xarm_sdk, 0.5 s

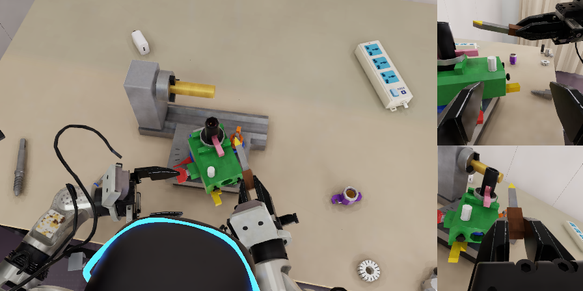R 264 -27 168, 89 45 -12, 46 -82 34, 16. L 226 93 129, 39 -92 -1, -92 -39 2, 70. Camera 46 -38 710, 44 13 -89, 28 -96 0
right.set_servo_cartesian([263.8, -27.3, 167.6, 108.7, -68.7, 99.4])
right.set_gripper_position(166)
left.set_servo_cartesian([226.1, 92.6, 129.3, 102.8, -88.6, 10.2])
left.set_gripper_position(723)

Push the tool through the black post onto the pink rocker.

right.set_servo_cartesian([266.3, -1.4, 152.2, 185.1, -73.0, 33.0])
right.set_gripper_position(0)
left.set_gripper_position(726)
